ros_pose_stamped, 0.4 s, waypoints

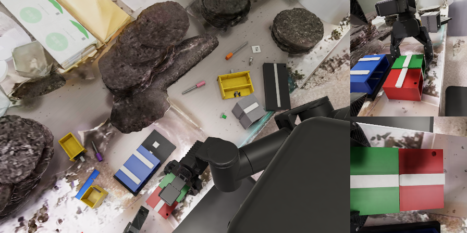R 216 14 7, -3 25 -97, 99 10 0, 88. L 229 155 146, 27 -79 -56, 0 58 -82, 108. Camera 178 68 946, 22 -23 -95, -72 -69 0
right_pose: {position: {x: 0.2161, y: 0.0136, z: 0.0071}, orientation: {x: -0.665, y: -0.735, z: -0.085, w: 0.096}}
right_gripper: {position: 0.0882}
left_pose: {position: {x: 0.2294, y: 0.1546, z: 0.1458}, orientation: {x: -0.062, y: 0.880, z: -0.455, w: 0.121}}
left_gripper: {position: 0.1080}

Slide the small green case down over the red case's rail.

right_pose: {position: {x: 0.2163, y: 0.0148, z: 0.0017}, orientation: {x: -0.666, y: -0.735, z: -0.085, w: 0.097}}
right_gripper: {position: 0.0815}
left_pose: {position: {x: 0.2294, y: 0.1545, z: 0.1460}, orientation: {x: -0.062, y: 0.880, z: -0.454, w: 0.121}}
left_gripper: {position: 0.1077}
